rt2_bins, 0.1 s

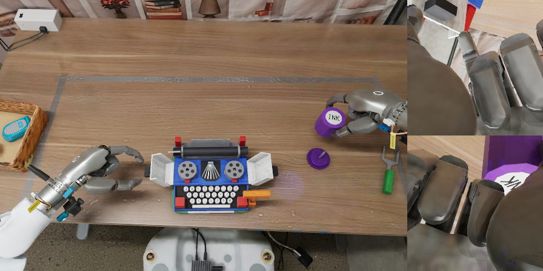R 548 -322 109, 2 15 -99, -100 1 -2, 58, tips -70 -130 232, -67 -203 233, -30 -138 134, -6 -138 134, 8 -149 123. L 411 179 110, 2 -80 -61, 100 2 0, 40, tips -68 140 222, -67 191 223, -35 150 122, -17 156 123, 5 158 114. Camera 182 13 778, 44 1 -90, 1 -100 -1

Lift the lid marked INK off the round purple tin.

0 135 128 127 128 128 128 139 128 128 128 128 128 128 128 128 128 128 128 128 128 128 128 128 128 128 128 128 128 140 128 128 128 128 128 128 128 128 128 128 128 128 128 128 128
